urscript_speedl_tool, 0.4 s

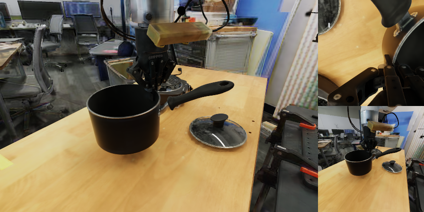R -13 191 435, 0 100 3, -80 2 -60, 4. Camera 331, 1 45 89, 100 -1 0

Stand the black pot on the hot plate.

speedl(in_tool([-0.087, -0.079, -0.026, 0.00, 0.00, -0.33]), a=5)
rq_move(254)
